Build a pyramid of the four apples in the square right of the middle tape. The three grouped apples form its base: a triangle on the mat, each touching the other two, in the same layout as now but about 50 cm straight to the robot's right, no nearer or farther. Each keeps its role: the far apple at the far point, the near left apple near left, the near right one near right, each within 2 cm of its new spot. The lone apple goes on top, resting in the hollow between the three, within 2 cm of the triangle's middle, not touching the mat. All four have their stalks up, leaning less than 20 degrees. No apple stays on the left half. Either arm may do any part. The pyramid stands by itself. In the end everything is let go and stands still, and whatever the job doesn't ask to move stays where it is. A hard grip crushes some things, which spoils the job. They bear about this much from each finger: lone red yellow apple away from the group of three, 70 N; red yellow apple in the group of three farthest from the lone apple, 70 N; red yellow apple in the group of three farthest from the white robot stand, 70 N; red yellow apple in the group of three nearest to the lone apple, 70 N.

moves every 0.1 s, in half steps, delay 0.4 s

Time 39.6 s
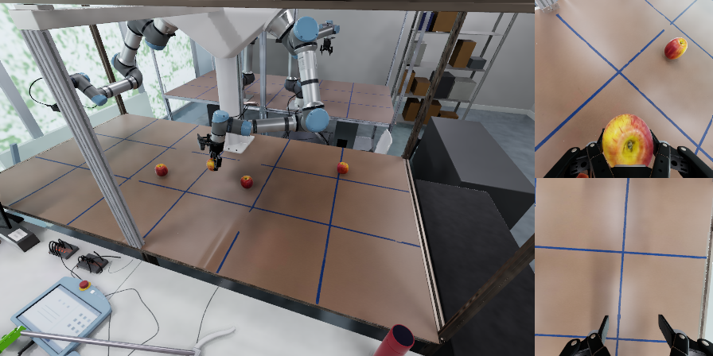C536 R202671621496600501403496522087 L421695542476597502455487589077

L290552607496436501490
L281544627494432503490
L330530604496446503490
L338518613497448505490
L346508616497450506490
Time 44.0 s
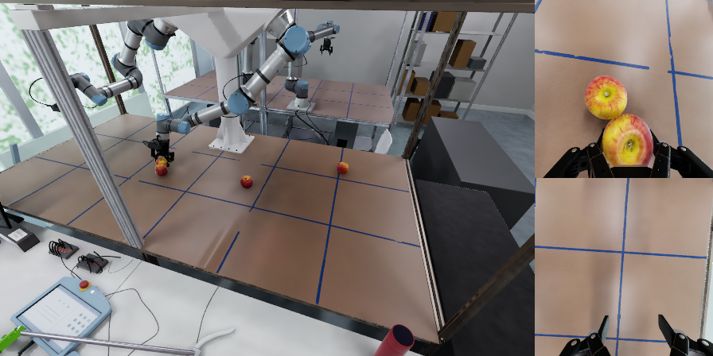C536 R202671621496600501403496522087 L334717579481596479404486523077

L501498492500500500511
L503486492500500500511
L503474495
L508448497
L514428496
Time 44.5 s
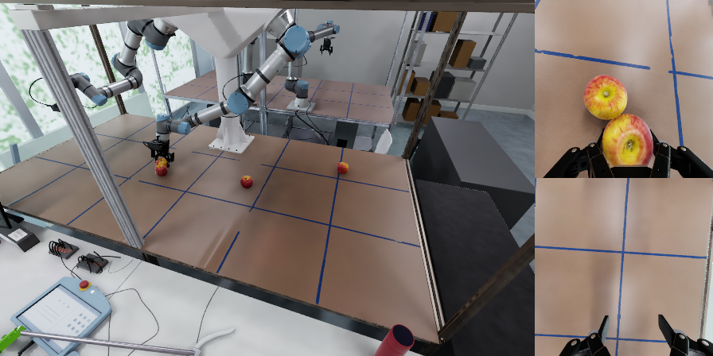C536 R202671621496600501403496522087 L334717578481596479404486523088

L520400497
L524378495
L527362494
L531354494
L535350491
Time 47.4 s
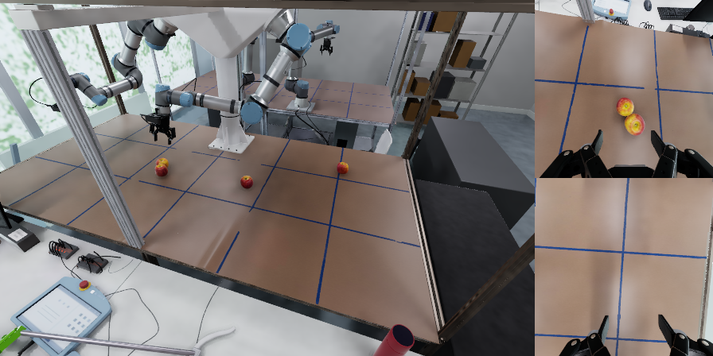C536 R202671621496600501403496522087 L349675571483596480405489528088

L738586391506552481500
L694564413504542485500
L728562411506548483500
L755554413508552483500
L707540432506542487500
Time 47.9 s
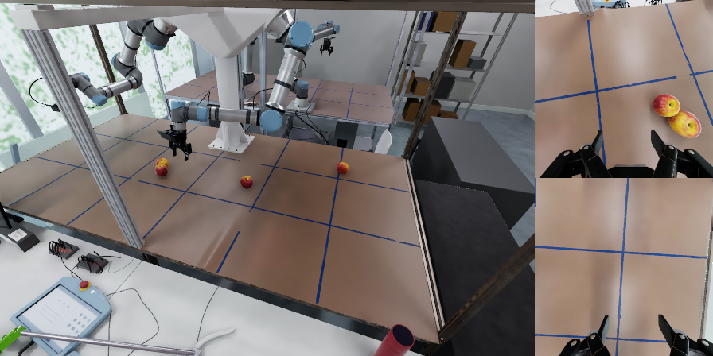C536 R202671621496600501403496522087 L381693553490598484415499552088

L733532434508548487500
L748522442510550486500
L698514457509540491500
L713506461511544490500
L712496471511544492500
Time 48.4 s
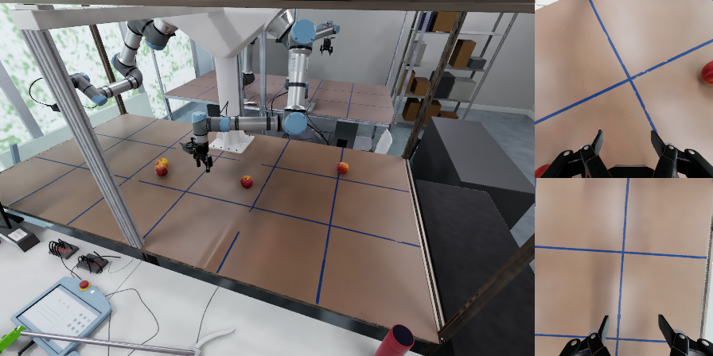C536 R202671621496600501403496522087 L412701541494599489429504570088

L715490477511544492500
L704484484511542494500
L674482490510536497500
L629482497508526497500
L583486499504518499500
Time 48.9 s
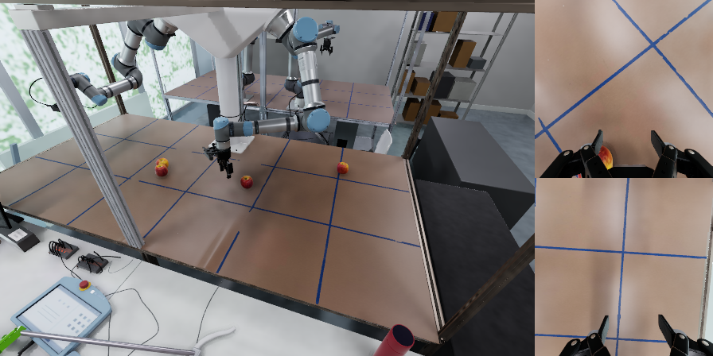C536 R202671621496600501403496522087 L449704534499600496449503586088

L546490500502510500500
L522494499
L510494499
L504496497
L500496498
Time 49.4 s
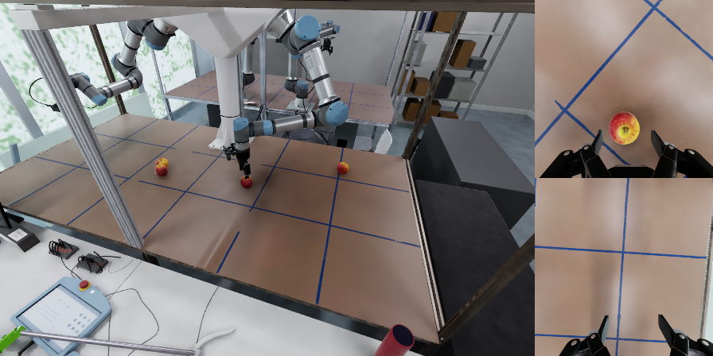C536 R202671621496600501403496522087 L469702533500600500462500592088

hold
hold
hold
hold
L500512500
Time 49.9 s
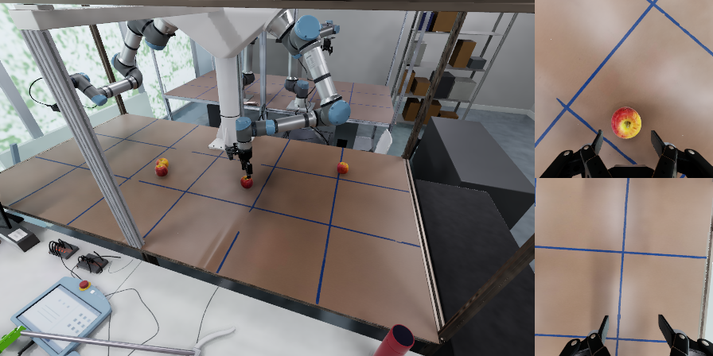C536 R202671621496600501403496522087 L471701533500600500464500593088

L500524502
L502534502
L503544504
L505548503
L505548503
L505548503
L504550501
L504550501
L504550501
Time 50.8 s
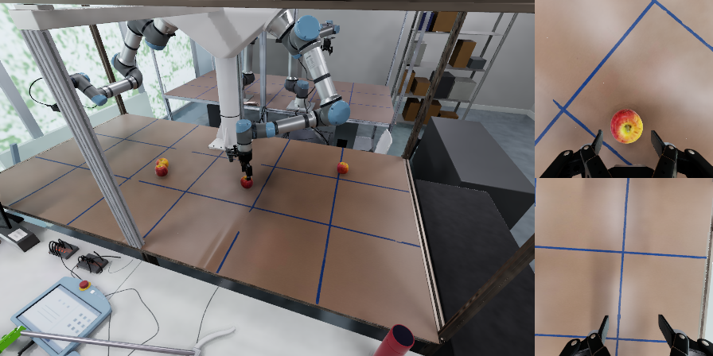C536 R202671621496600501403496522087 L471705533500600500464500593088

L502548502
L503548504
L501544504
L501540504
L501532504
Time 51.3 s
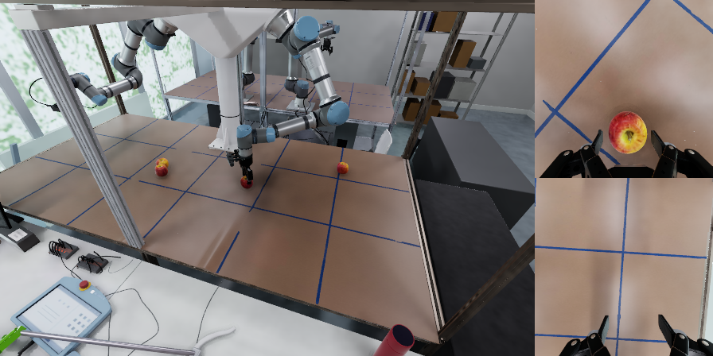C536 R202671621496600501403496522087 L472713533500600500464500593088

L500526502
L502518502
L502512502
L502508502500500500465
L500504502500500500465
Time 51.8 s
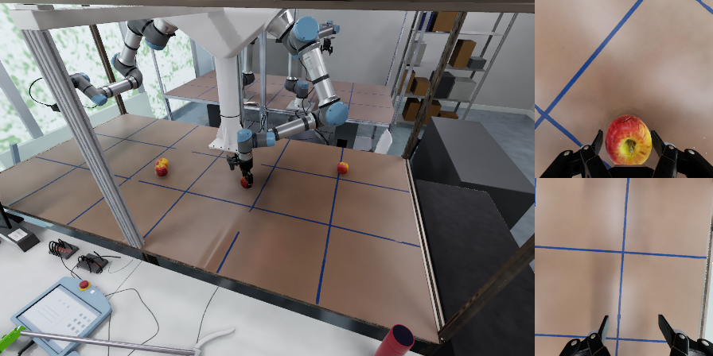C536 R202671621496600501403496522087 L472718533500600500464500593088

L501504504500500500465
L503502504
L502502502500500500475
L502502502502500500478
L502502502502500500478
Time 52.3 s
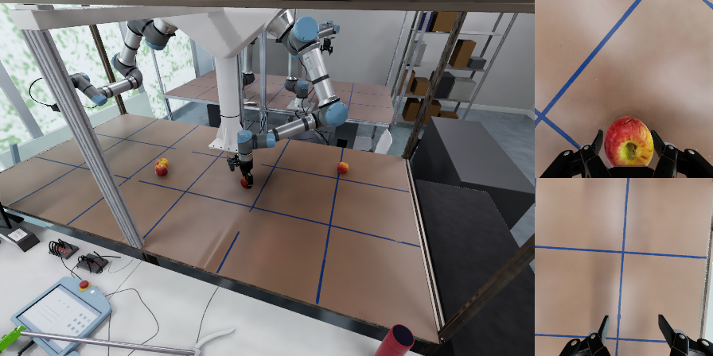C536 R202671621496600501403496522087 L472719533500600500464500593078

L502502502502500498478
L502502502
L502502502
L502488502
L502474502
L503442504
L502412500
L494378501
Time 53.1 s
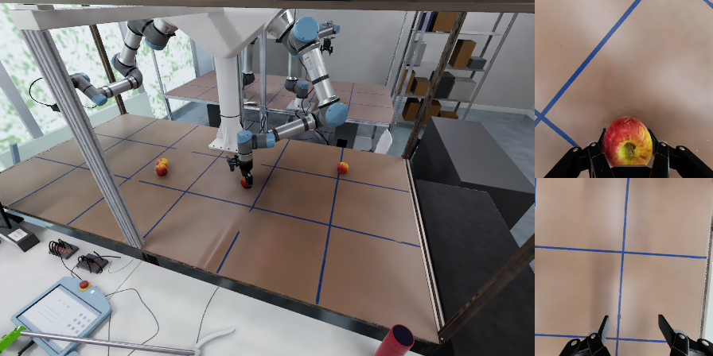C536 R202671621496600501403496522087 L471719533500600500464500593075

L488354502
L475338507
L465330511
L467368511
L477408507
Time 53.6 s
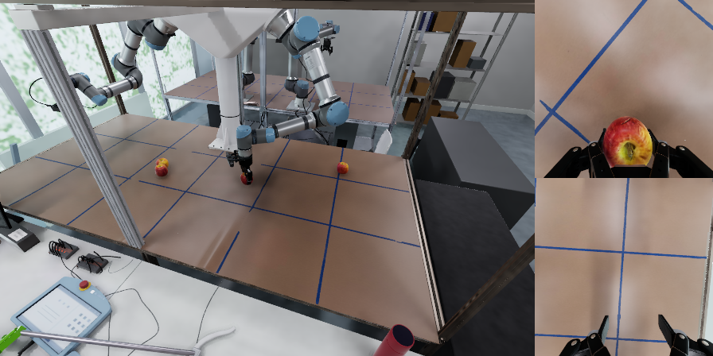C536 R202671621496600501403496522087 L471708534501600500464500593075

L486444504
L492470501
L496482501
L498490500
hold
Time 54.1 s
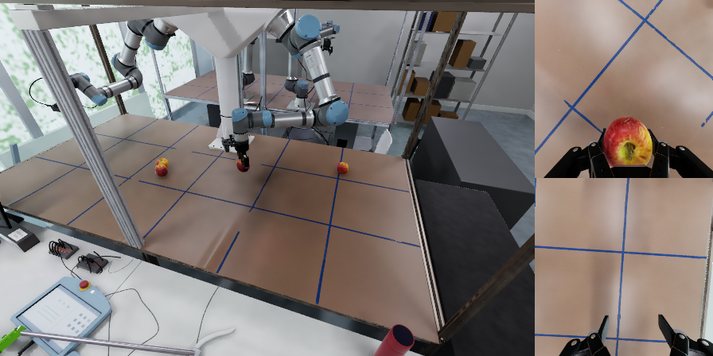C536 R202671621496600501403496522087 L468690535501600500464500593075

hold
L502504500
L502506500
L502506500
L502506500
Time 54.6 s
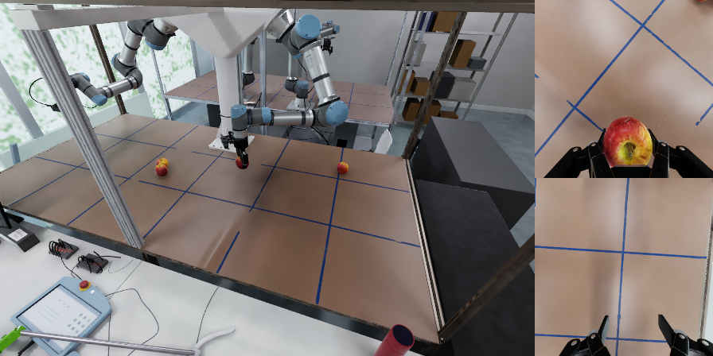C536 R202671621496600501403496522087 L467686535501600500464500593075

L502506500
L502504500
hold
hold
hold
hold
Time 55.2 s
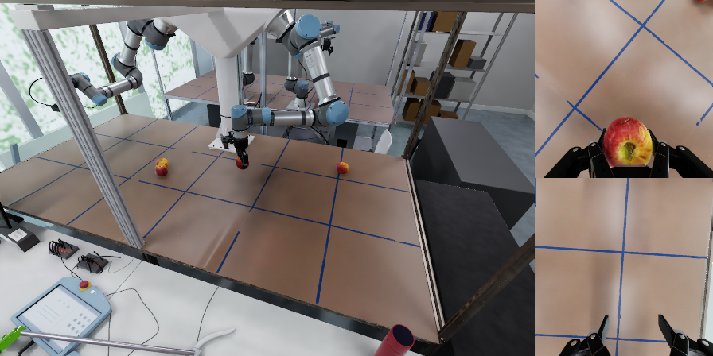C536 R202671621496600501403496522087 L467687535500600500464500593075

L490504499
L461518497
L419540497
L367566498
L311586505
L261602520
L301580521
L271582539
